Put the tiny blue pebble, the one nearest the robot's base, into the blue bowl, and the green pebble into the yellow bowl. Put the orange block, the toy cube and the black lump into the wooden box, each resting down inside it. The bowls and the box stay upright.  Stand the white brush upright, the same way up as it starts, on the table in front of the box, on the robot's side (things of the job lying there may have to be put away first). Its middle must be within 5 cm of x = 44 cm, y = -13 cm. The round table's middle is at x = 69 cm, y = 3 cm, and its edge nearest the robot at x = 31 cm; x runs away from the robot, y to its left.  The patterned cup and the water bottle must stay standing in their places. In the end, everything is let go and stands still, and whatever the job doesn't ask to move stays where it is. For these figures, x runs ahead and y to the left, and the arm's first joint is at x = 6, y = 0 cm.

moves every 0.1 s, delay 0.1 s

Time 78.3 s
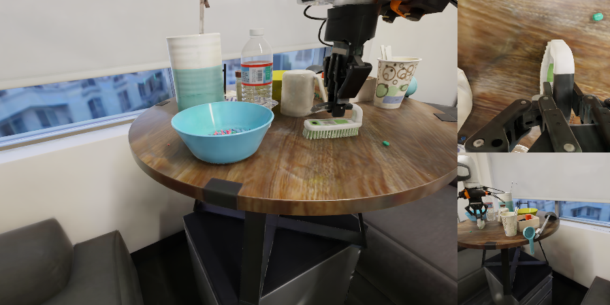C528 R550540352500600500496500400020e631436271

R516463504501488500490
R528462507501484500490
R537464508502482501490
R543470508502481501490
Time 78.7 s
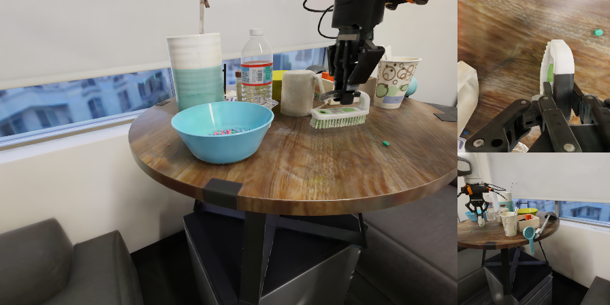C528 R555534355501600498507498400020e633436270

R546475507502480501490
R547480506502479501490
R547484505503479501490
R547486505503479501490
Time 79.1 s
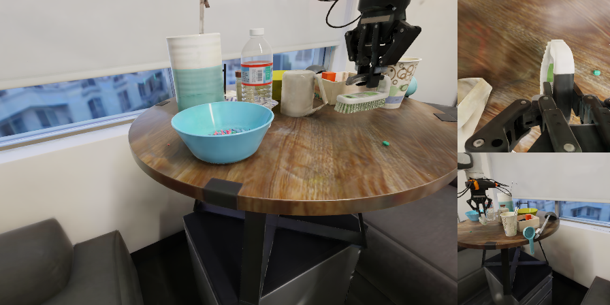C528 R570529360500600498530498405020e639437267

R547488504503479501490
R547490504502479501490
R547492504502479501490
R546494504502480501490
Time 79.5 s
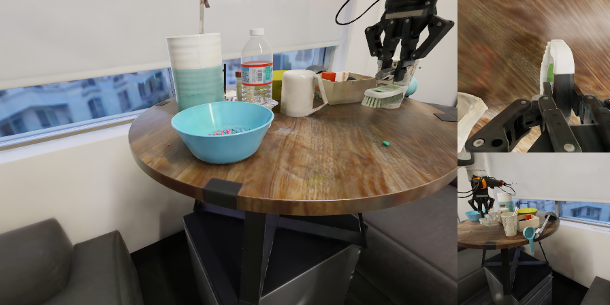C528 R582528364501600498547498412020e643438265

R546497505503480501490
R542502504503480501490
R536506502503482501490
R526505500503486501490
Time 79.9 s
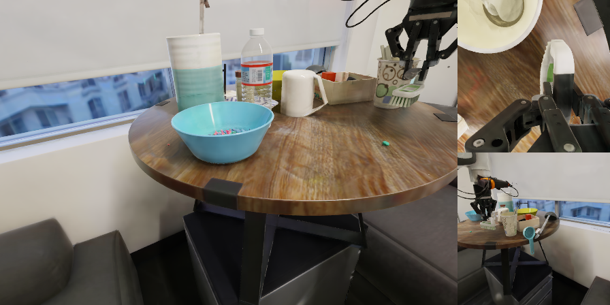C528 R595530367501600497564497423020e646439264

R514508499503490502490
R505509500504493502490
R501510500505496502490
R499509500505497502490
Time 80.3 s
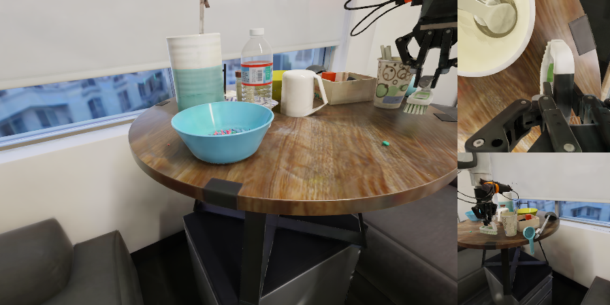C528 R601534367502600496571496430020e648439264

R499506501504498502490
R498504501504498502490
R498504502504499502490
R498505503504499502490
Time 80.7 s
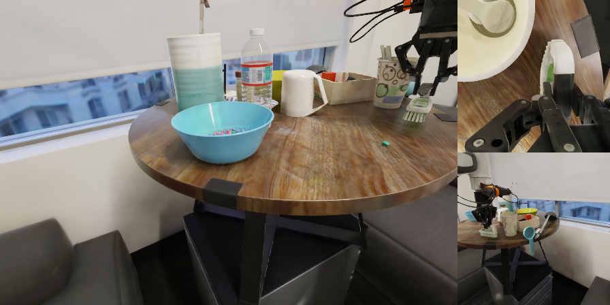C528 R601538367502600496572496431020e648439264

R498506503504499502490
R498504503504499502490
R498501503504500502490
R498498503504500502490
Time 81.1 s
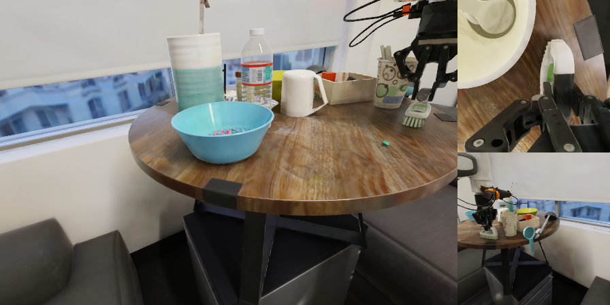C528 R601540367501600497572497431020e648439264

R498498503504500501490
R498498502504500501490
R498498502504500501490
R498497501503500501490
